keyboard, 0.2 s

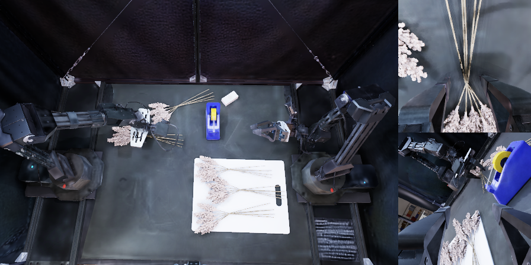R 203 850 325, -99 0 12, 7 81 58, 54. L -229 956 343, 6 100 5, -15 6 -99, 38. Camera 971, 0 94 34, 100 0 0

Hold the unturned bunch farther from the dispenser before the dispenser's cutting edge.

L> f3
